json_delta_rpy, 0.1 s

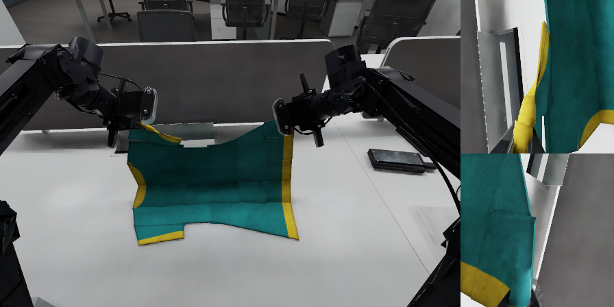R 469 -187 258, 60 41 -69, 66 22 71, 12. L 468 189 254, 40 -40 -82, -87 11 -48, 12. Camera -35 -5 621, 72 -4 -69, -6 -100 0

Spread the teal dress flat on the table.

{"right": {"position": {"x": 5.1, "y": -0.3, "z": -6.0}, "rotation": {"roll": -0.2, "pitch": 0.4, "yaw": -0.1}, "grip": 0.00}, "left": {"position": {"x": 5.0, "y": 0.2, "z": -5.3}, "rotation": {"roll": 0.1, "pitch": -0.2, "yaw": 0.0}, "grip": 0.00}}
